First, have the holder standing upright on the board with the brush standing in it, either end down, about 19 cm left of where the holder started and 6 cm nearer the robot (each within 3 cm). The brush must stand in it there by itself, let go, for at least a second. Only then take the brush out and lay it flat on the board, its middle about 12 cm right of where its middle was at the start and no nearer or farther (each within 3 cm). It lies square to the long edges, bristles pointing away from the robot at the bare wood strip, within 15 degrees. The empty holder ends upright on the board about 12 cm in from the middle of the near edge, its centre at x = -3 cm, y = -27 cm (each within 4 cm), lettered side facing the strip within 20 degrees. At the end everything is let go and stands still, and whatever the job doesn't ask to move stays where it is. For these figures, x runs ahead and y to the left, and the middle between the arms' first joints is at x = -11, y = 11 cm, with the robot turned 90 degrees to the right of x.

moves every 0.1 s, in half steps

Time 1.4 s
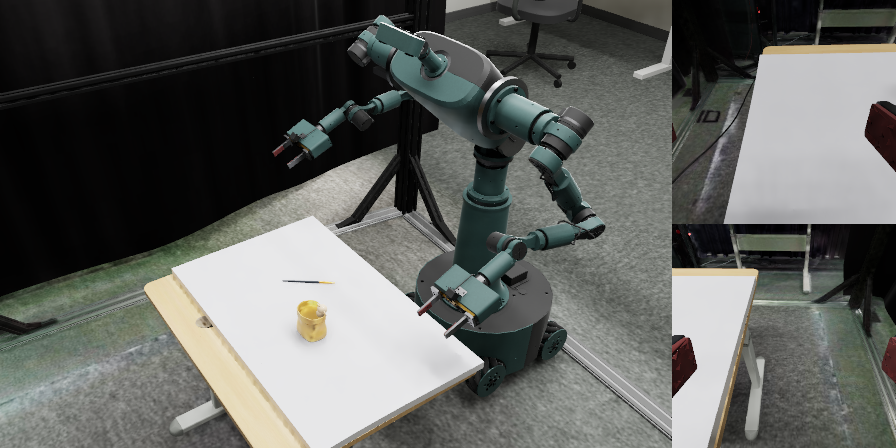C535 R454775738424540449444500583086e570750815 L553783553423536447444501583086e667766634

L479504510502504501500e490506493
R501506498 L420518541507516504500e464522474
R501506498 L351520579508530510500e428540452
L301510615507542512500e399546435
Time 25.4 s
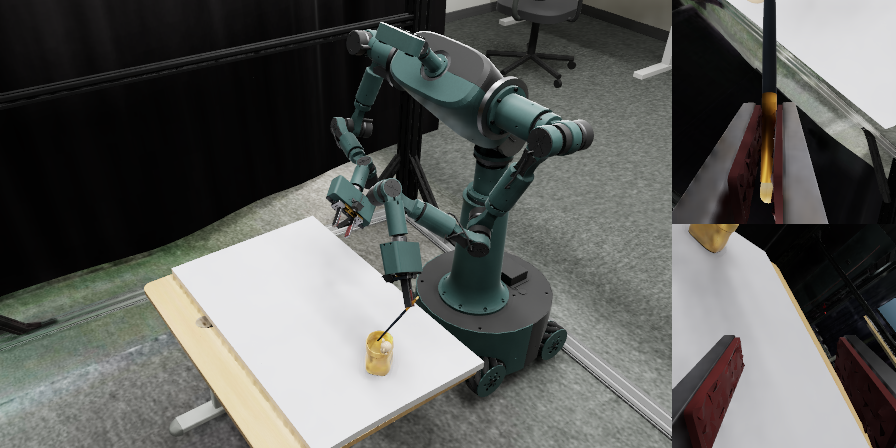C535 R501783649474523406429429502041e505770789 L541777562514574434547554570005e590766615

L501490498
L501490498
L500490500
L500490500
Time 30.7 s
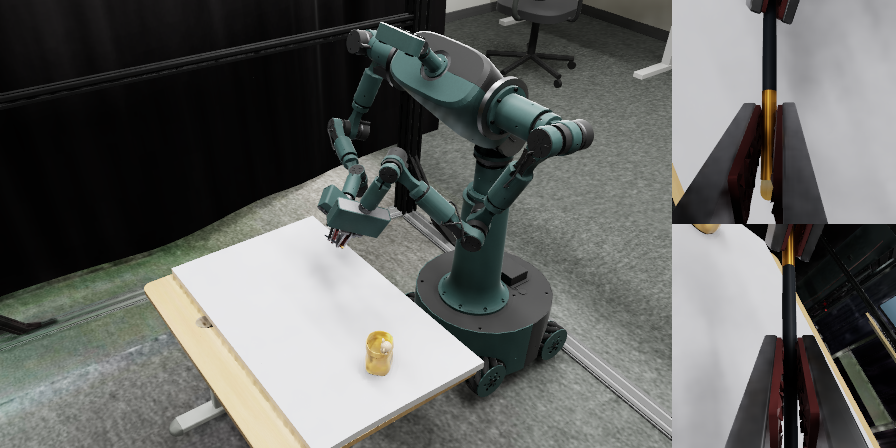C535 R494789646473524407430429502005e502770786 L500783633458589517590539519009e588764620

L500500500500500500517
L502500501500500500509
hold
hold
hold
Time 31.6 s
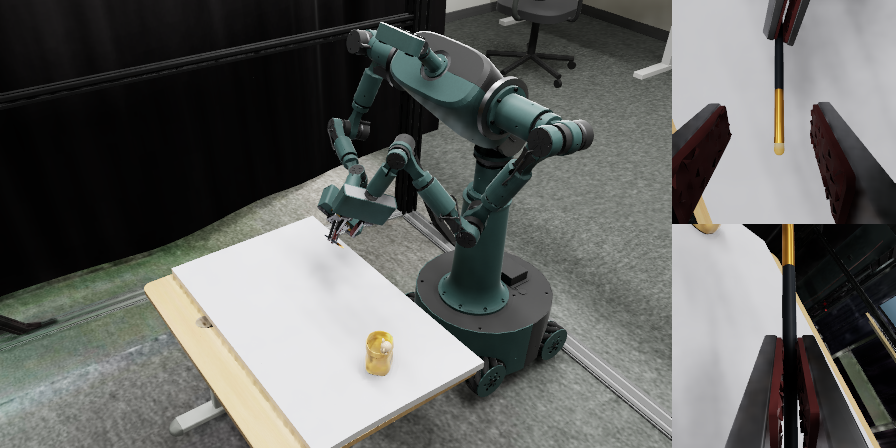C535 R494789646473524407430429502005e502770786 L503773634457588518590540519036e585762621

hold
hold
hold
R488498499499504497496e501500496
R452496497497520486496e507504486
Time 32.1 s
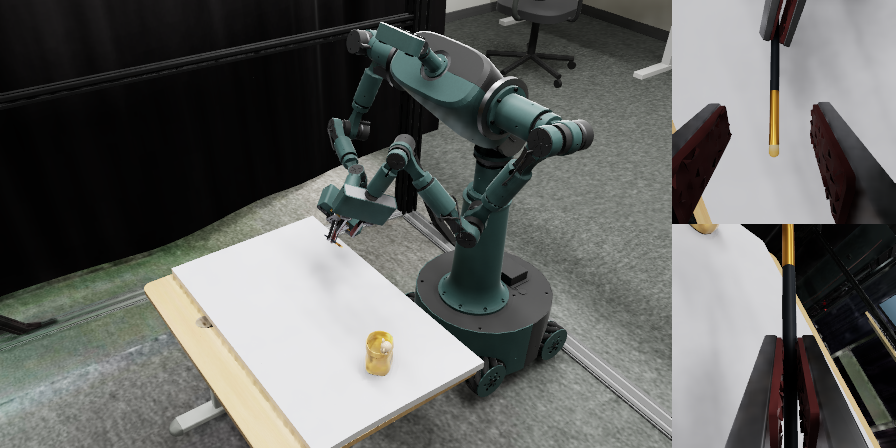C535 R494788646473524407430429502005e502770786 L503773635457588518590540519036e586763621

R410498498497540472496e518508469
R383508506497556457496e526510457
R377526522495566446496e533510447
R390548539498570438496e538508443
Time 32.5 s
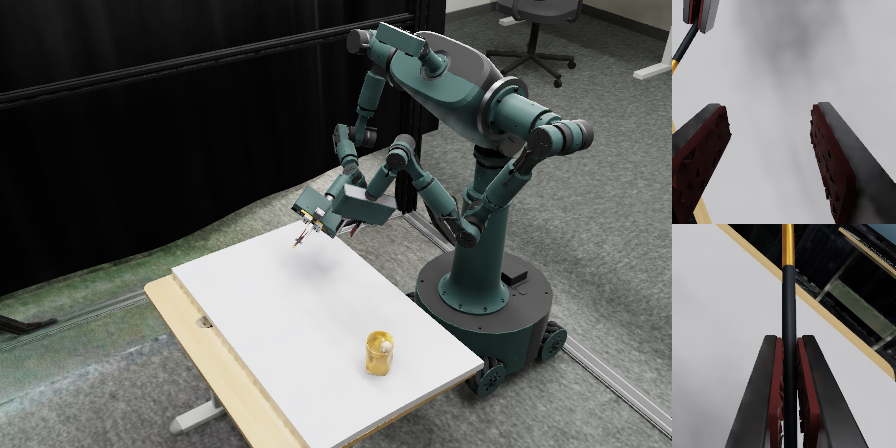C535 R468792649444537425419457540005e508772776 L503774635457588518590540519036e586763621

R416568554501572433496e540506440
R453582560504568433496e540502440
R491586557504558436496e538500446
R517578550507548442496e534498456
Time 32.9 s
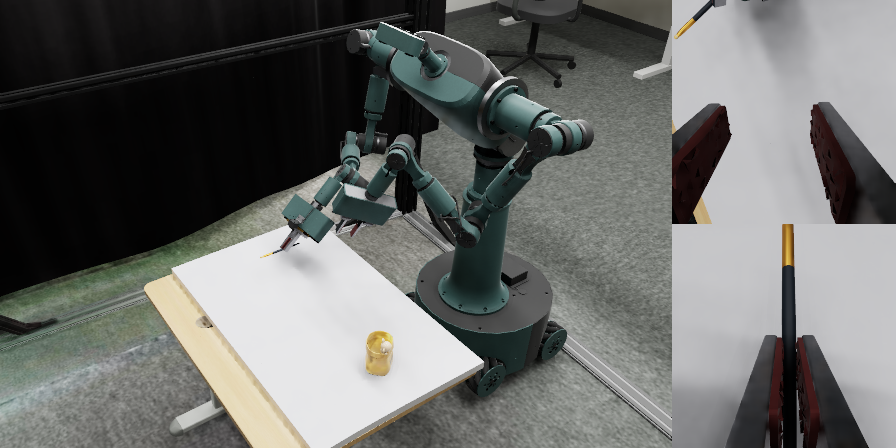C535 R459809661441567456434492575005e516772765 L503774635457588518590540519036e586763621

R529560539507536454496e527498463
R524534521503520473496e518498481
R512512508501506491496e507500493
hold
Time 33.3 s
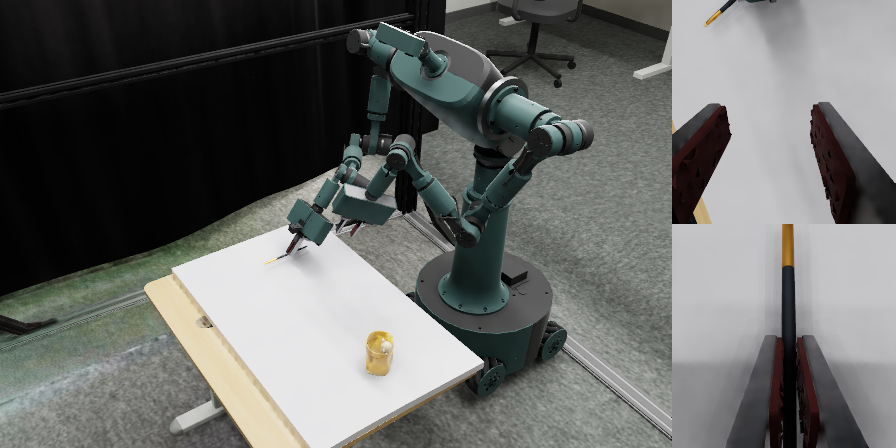C535 R463815665448577464444500583005e519772761 L503774635457588518590540519036e586763621

hold
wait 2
L498500499501496498500e499498502
L494502491503490499500e501500503
L491504482504480501500e505502503
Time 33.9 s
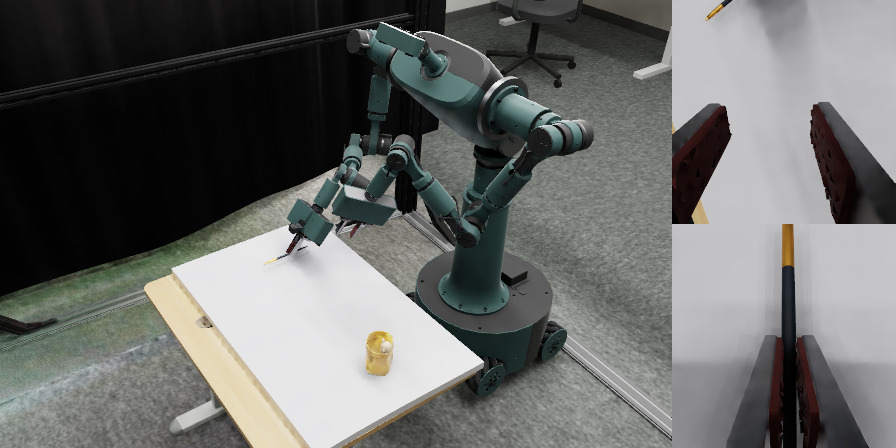C535 R463815665448577464444500583005e519772761 L503774633456588517589540524036e586763621

L487508472509468501500e507504504
L484510463512460501500e510506507
L483514453514452500500e512506508
L484516444516446501500e515508510
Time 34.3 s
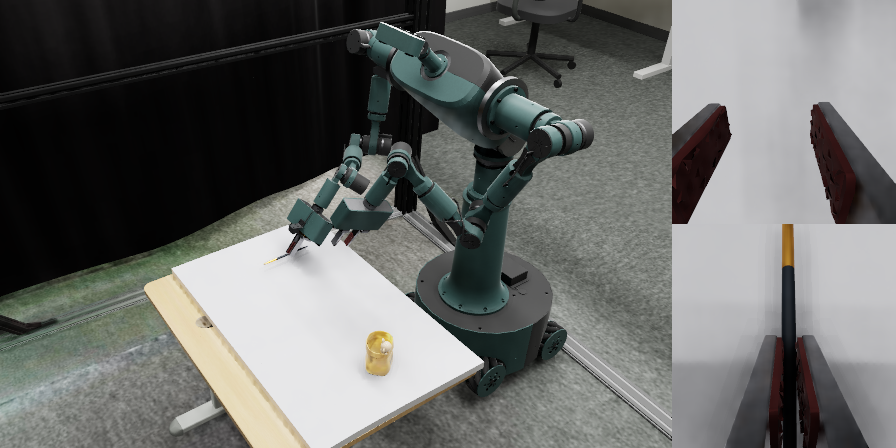C535 R463815665448577465444500583005e519772761 L499776624451587510575536555036e588764622

L487518436517440504500e517508511
L489522430517436504500e518508512
L493524423517434504500e518508512
L499524418517432507500e520508513
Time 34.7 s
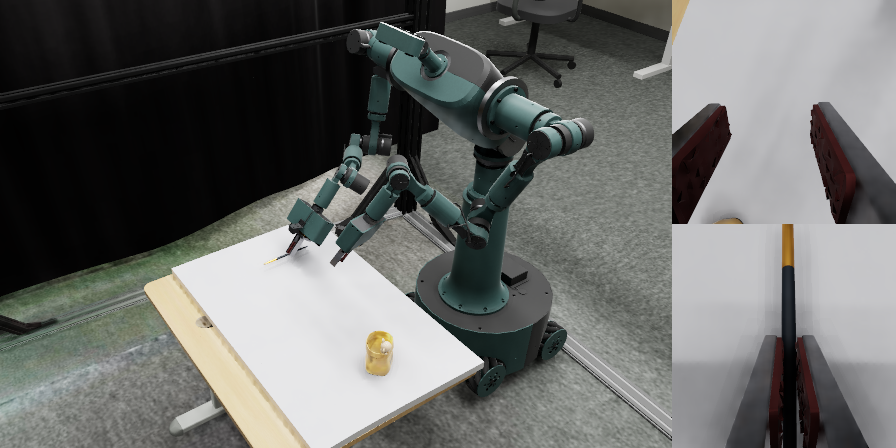C535 R463815665448577465444500583005e519772761 L497781608446584496539529588036e592766625

L507526413516430508500e522508514
L513528412516430508500e522508514
L520528412515432510500e522508514
L526528414513434513500e523508516
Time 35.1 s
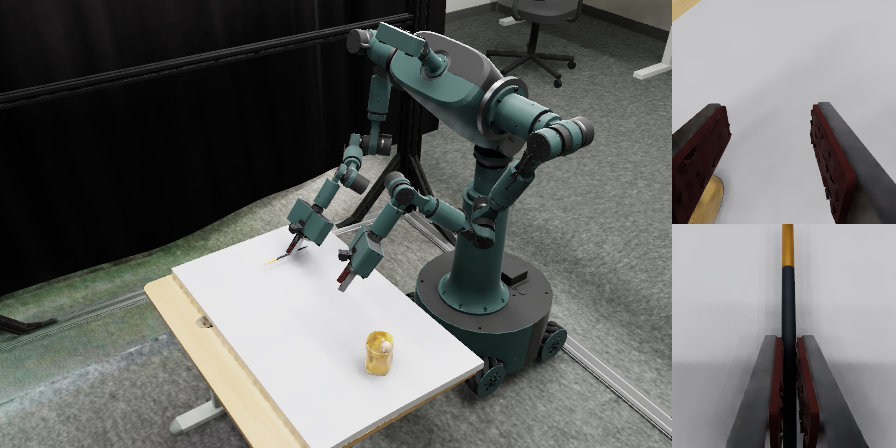C535 R463815665448577465444500583005e519772761 L500786590446581478487519597036e596767627

L529526416511436512500e522506514
L534524420508440513500e517504514
L535522425507446514500e519504515
L540522433506450513500e517504514
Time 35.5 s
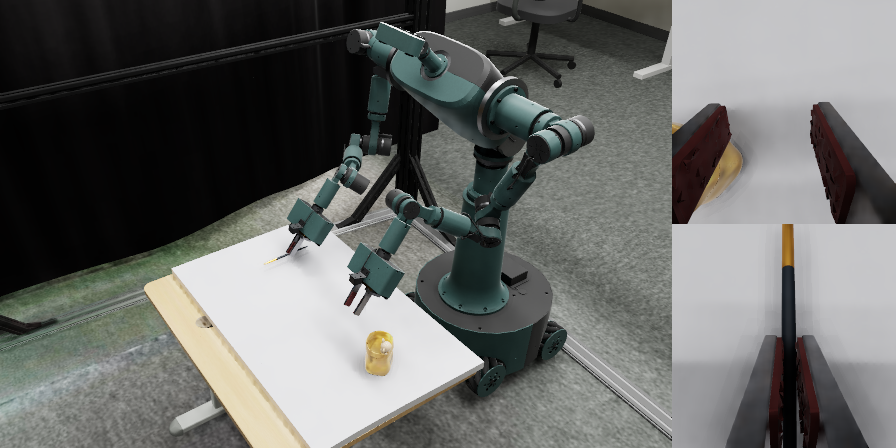C535 R463815665448577465444500583005e519772761 L507790573451578460446509584036e601769630

L537518441504454512500e515504510
L534516448502462511500e513502509
L532512456501470510500e511502509
L527508467502474508500e509500508
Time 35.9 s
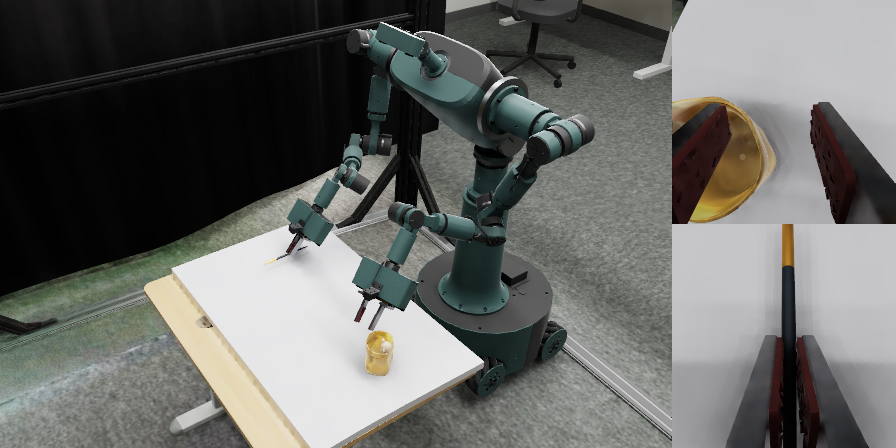C535 R463815665448577465444500583005e519772761 L514793563457575449425502566036e603769632

L518506476501482506500e504500505
L509504487501490503500e503500502
L505502496e502500501
hold
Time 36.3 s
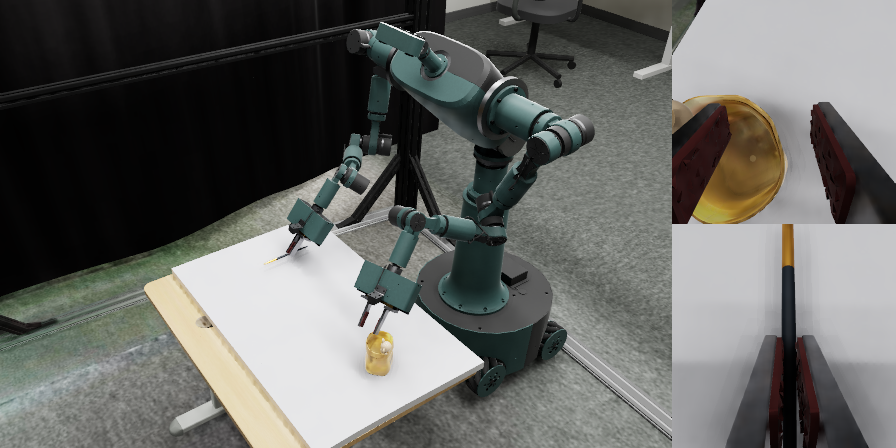C535 R463815665448577465444500583005e519772761 L516794560459574447421500561036e604769633

hold
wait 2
R500504500 L499506497500488500500
R500506500 L499510494500476500500
R500508500 L499512497500472500500
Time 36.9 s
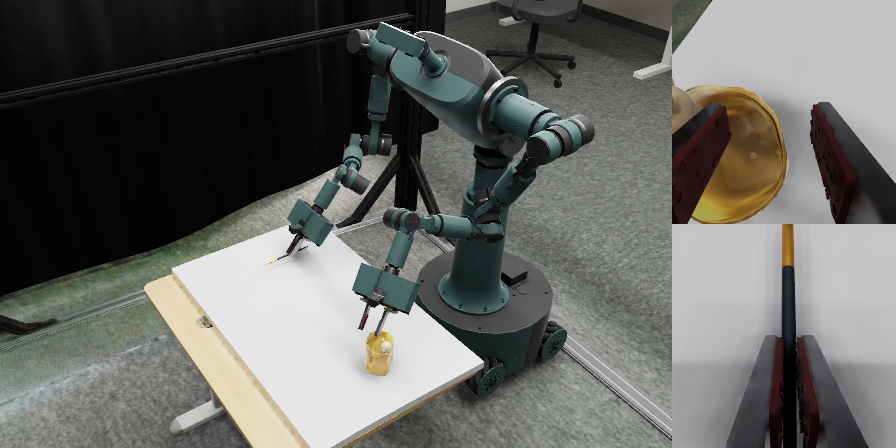C535 R463816665448578465444500583005e520772761 L516795560465574442414500551036e601768635

R500510500e519500493 L498508496500472500500
R500508500e522500493 L498510496500474500500
R501508498 L498508496500474500500
R500508500 L498510496500472500500
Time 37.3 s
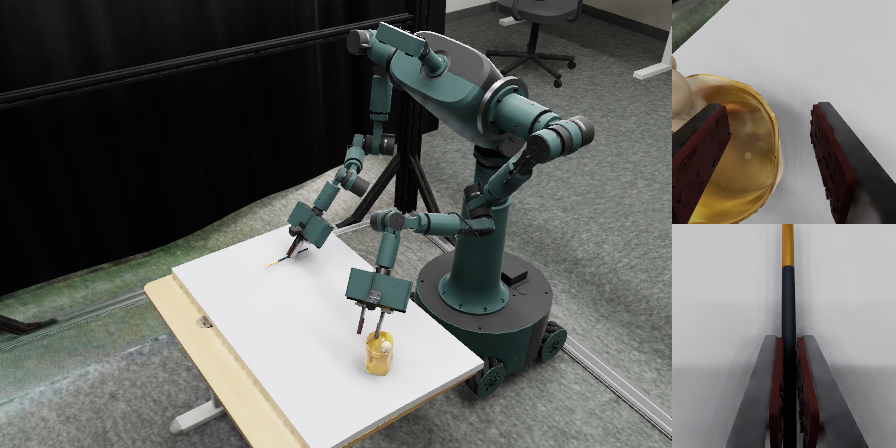C535 R463817665448578465444500583005e522772760 L516797559477574436406499533036e595764637

R500508500 L496508495498472499500
R500506500 L498516496498484499500
R500506500e517500492 L498522496
R500504500e520498492 L499528497
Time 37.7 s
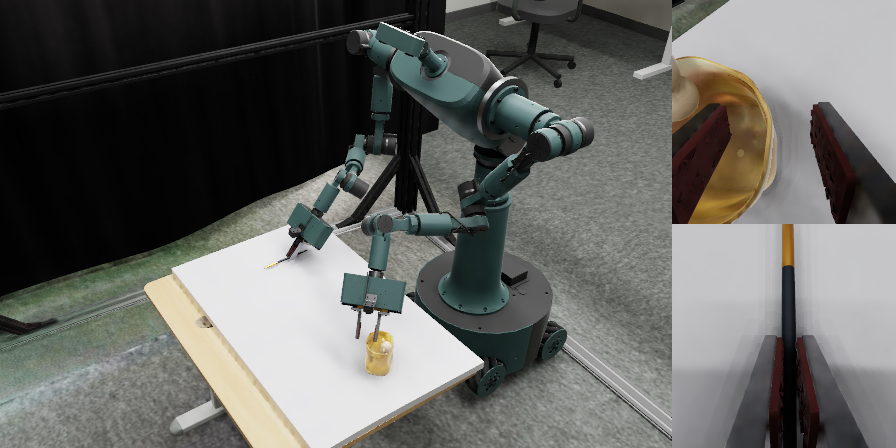C535 R463819666448578465444500583005e524772760 L515801558484574434403499523036e592762636

R501504498 L499528497
R500504500 L499524497
R500502500500500500520 L501512498500500500464
R500502500500500500520 L500504500500500500464
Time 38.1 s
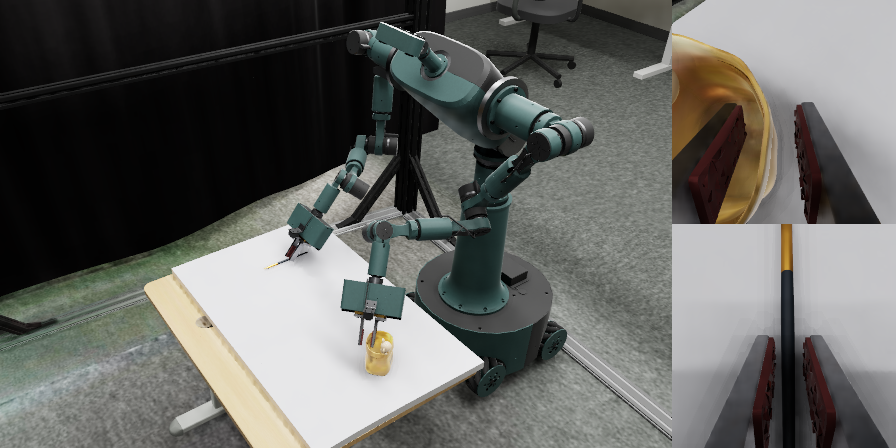C535 R462819665447577465444500583018e525772760 L515805558484574434403499523013e593763635

R502502501500500500512 L500500500500500500478
hold
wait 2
R500490500 L500496500
R500480500 L500490500
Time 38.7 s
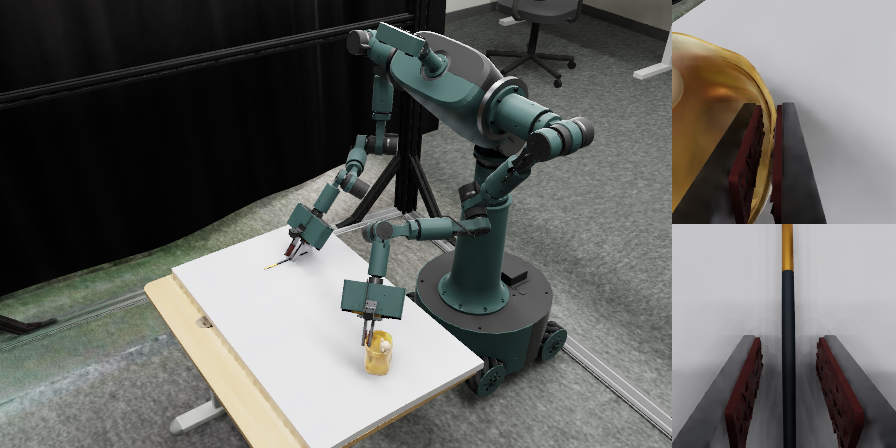C535 R463818665448578465444500583024e525772760 L515805558484574434403499523005e593763635

R503476502 L499480502502516501496
R505474503e521498490 L497472501500530500496
R503484502e523498491 L500482500500518500496
R506484502 L500484500500518500496
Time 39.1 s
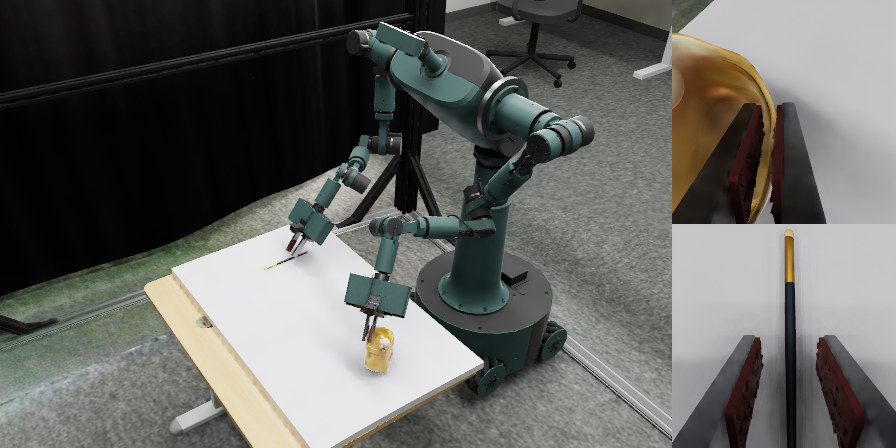C535 R464814666448578465444500583024e528772759 L515801558475574438407499537005e596765636

R507476504 L499476502500530500496
R503482502 L501484498500520500496
R503484502 L500484500500520500496
R507478504 L499476502500530500496
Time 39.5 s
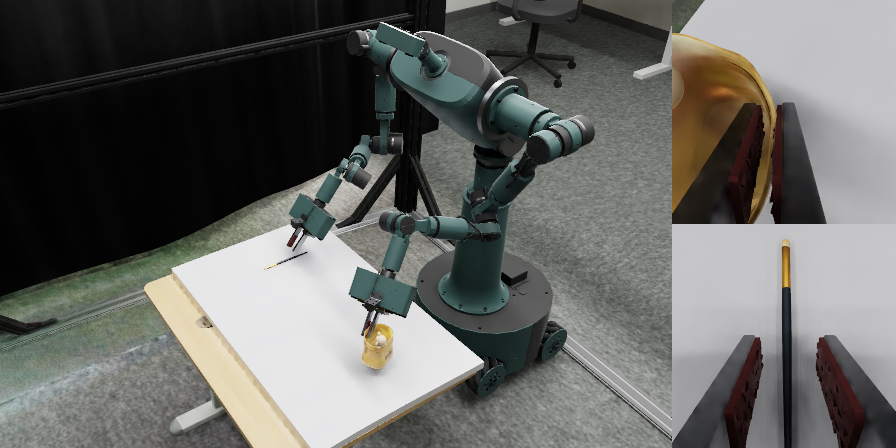C535 R465810667448578465444500583024e529772758 L515797559464575444416500554005e600767634

R503484502e517498492 L500484500501518503496
R503484502e518496491 L500482500501518503496
R507476504 L499474502500530500496
R505482503 L500482500500520500496
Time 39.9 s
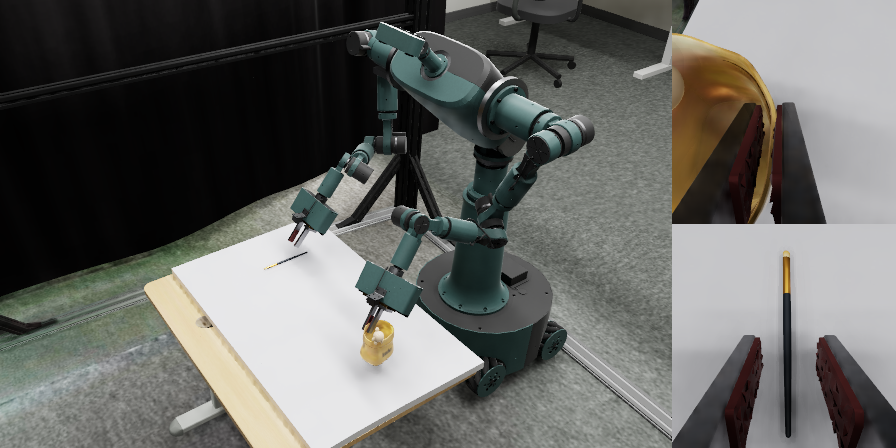C535 R466807667448578465444500583024e532771757 L515793559455574451426499567005e604770630

R500494500 L499494497
hold
hold
hold
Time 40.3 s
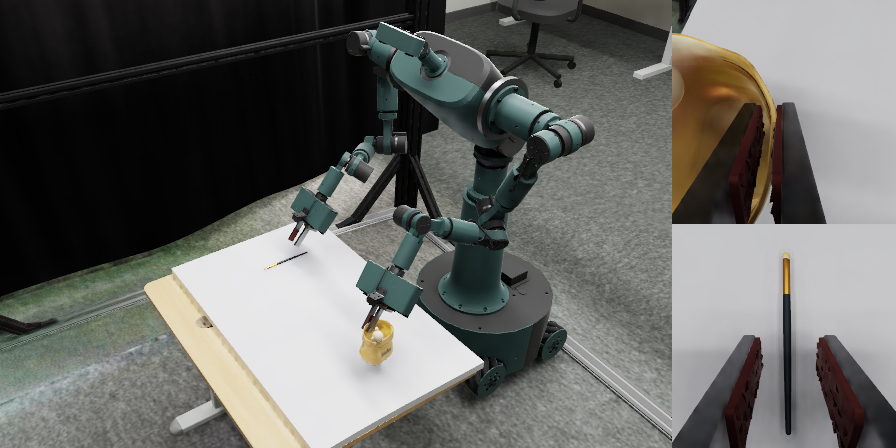C535 R466806668448578465444500583024e532771757 L515792559454574452427499569005e604770629

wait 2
L496500509500504500496e503502499
L483500532501520498496e510504492
L470500564501538498496e517510485
L465500597501554498496e526514479
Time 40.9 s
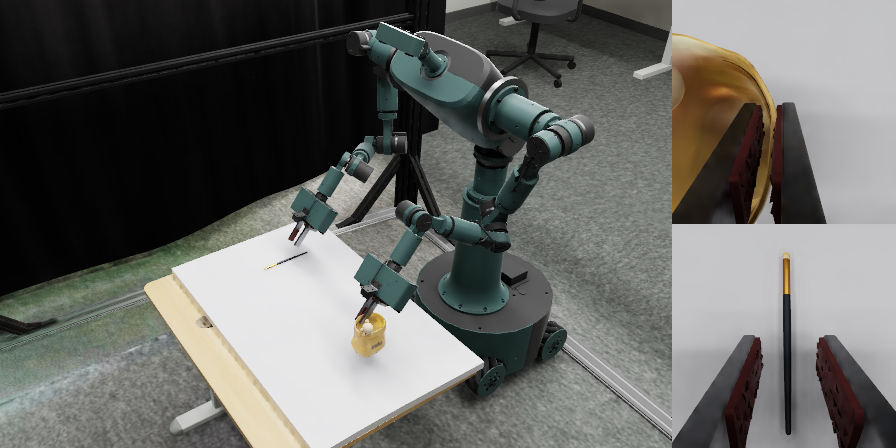C535 R466806668448578465444500583024e532771757 L510791568445575462443499582005e607771627

L468502628501568496496e534514474
L476502652499578497496e537514469
L491502669500582500496e540514469
L512502676502582501496e539512471
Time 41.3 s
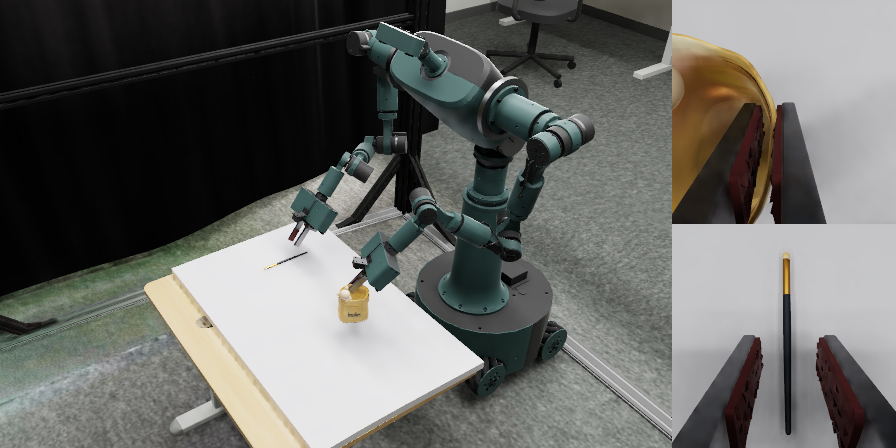C535 R466806668448578465444500583024e532771757 L506792596435575493489501599005e613774622

L529500669502578501496e535510473
L539498646502568501496e530506477
L540498613503552502496e524504482
L528500567502532501496e517502489
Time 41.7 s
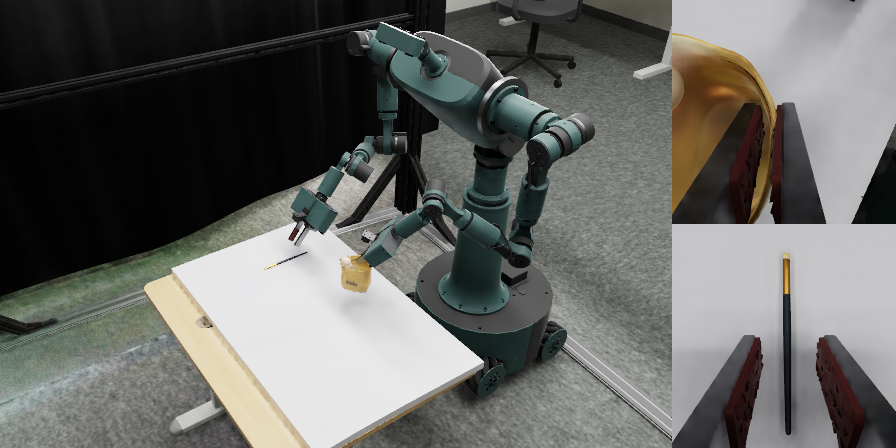C535 R466806668448578465444500583024e532771757 L514792629440575528541499591005e620776617

L512500525500512500496e507502497
L502500504
hold
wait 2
L502512501500516500496
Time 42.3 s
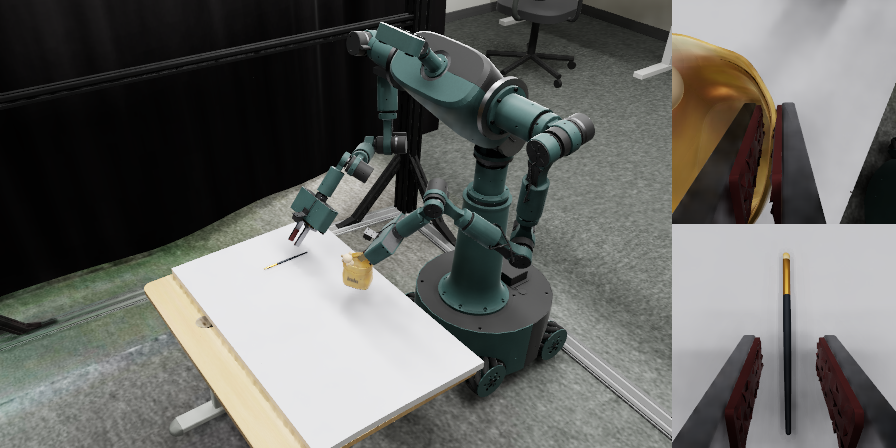C535 R466806668448578465444500583024e532771757 L515792631441574531546499589005e620776615

L501524503500530500496
L498528499500534500496
L500528500502534501496
L501528498500534500496
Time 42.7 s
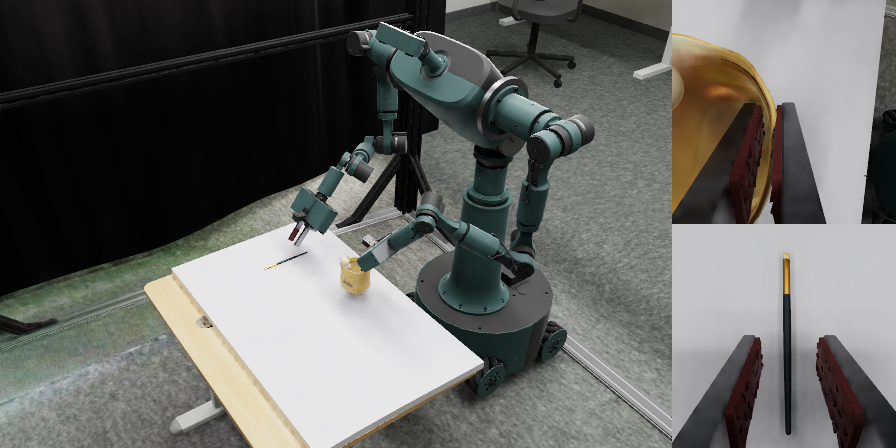C535 R466806668448578465444500583024e532771757 L515798631450574545567500574005e617774604

L501528498500534500496
L498526499500534500496
L498526499500534500496
L499518497500518500496
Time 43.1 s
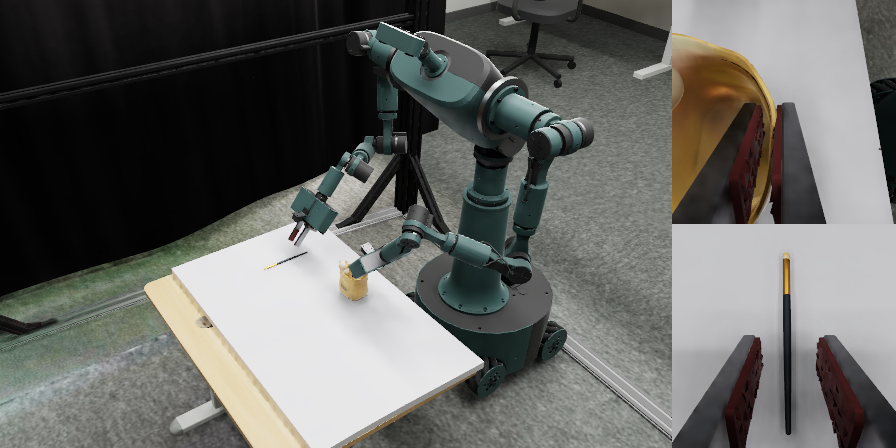C535 R466806668448578465444500583024e532771757 L515804631463575555583500556005e613771594

L499512497
L500506500500500500526
L500502500500500500526
L500500500500500500515
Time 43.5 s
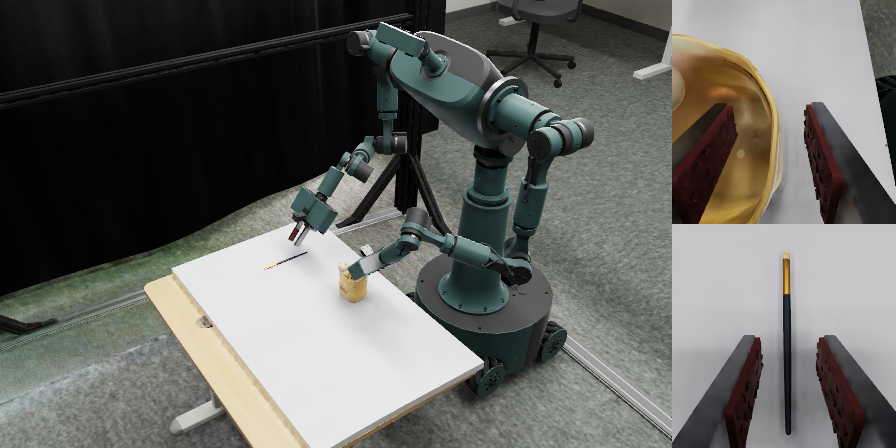C535 R466806668448578465444500583024e532771757 L515805631463575555583500556030e612771593

hold
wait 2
L501472498
L503444495
L512432479
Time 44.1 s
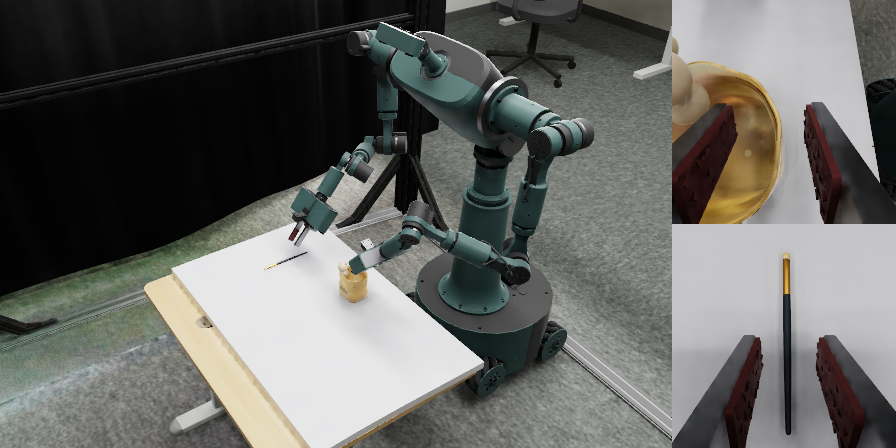C535 R466806668448578465444500583024e532771757 L515797630462574556583500556030e611770592

L522430467
L514460476
L503490492
hold
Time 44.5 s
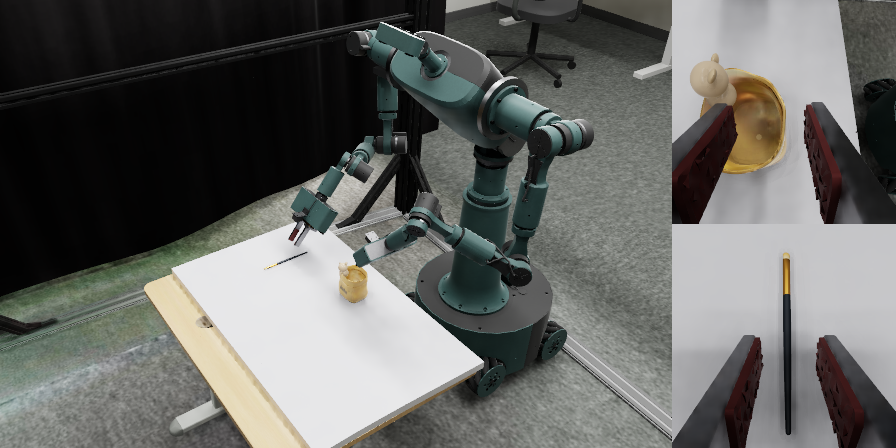C535 R466806668448578465444500583024e532771757 L517790626462574555583501556030e611769589

hold
hold
hold
hold
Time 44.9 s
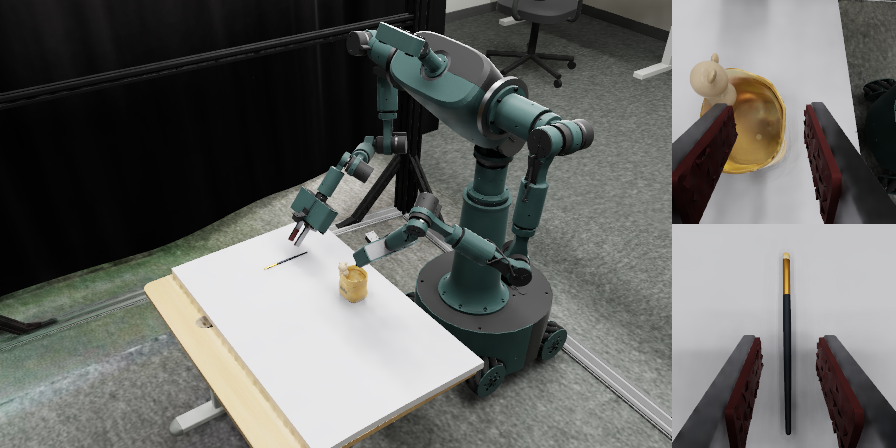C535 R466806668448578465444500583024e532771757 L517790626462574555583501556030e611769589

hold
hold
hold
hold
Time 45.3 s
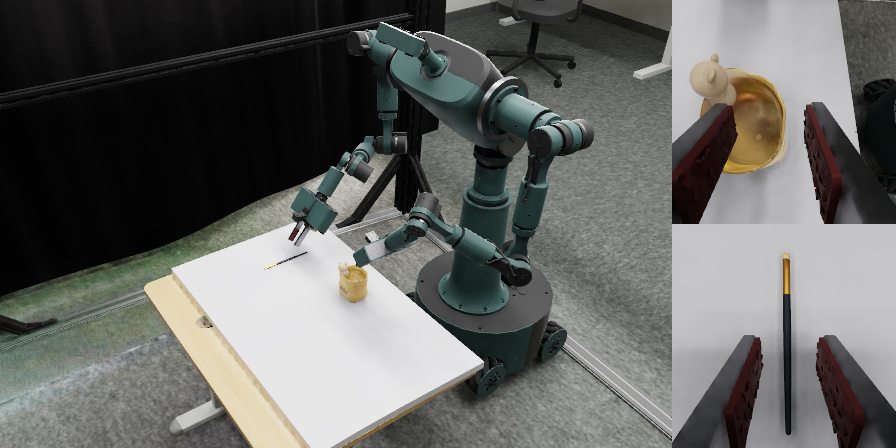C535 R466806668448578465444500583024e532771757 L517790626462574555583501556030e611769589

hold
hold
hold
hold
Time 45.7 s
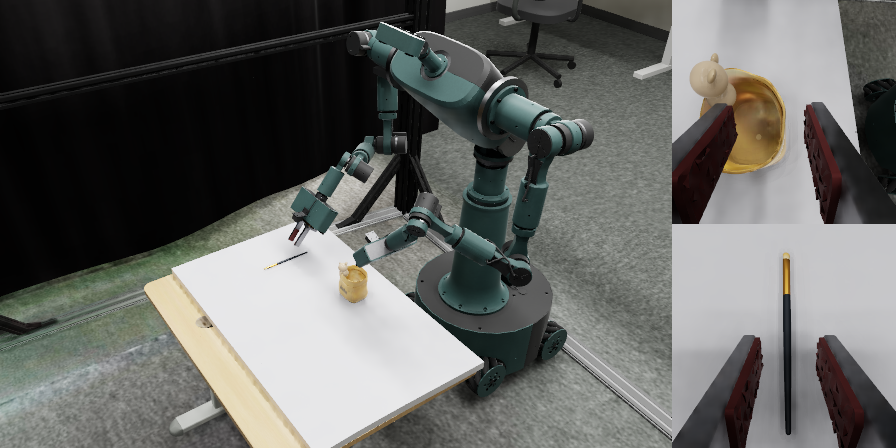C535 R466806668448578465444500583024e532771757 L517790626462574555583501556030e611769589

done
